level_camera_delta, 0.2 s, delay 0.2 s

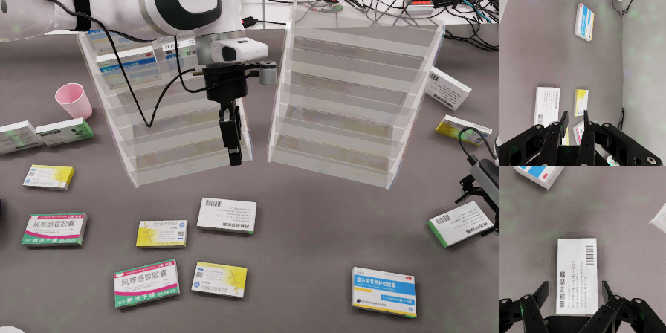R 474 766 314, -24 97 -10, -37 0 93, 83. L -48 578 371, 9 76 -64, -1 -64 -77, 28. Camera 799, -3 86 52, 100 4 0

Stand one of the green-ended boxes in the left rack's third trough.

R495514500499499500501 L500500500500500500499
